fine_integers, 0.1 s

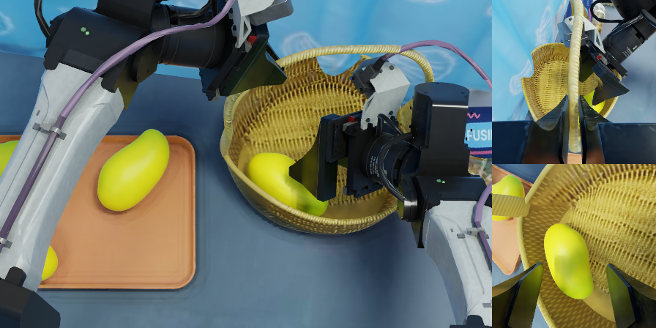R 412 -65 84, 41 72 -56, 53 -69 -50, 71. L 448 0 254, 23 -87 -44, -94 -31 12, 9. Camera 58 -21 1047, 33 5 -94, 14 -99 0
41219,-6464,8446,-22375,-4621,-8061,7086,44781,-22,25413,18196,-12215,10291,924

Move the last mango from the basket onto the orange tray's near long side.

40271,-6695,7499,-21937,-5149,-6623,7022,44766,-25,25408,18210,-12214,10288,0
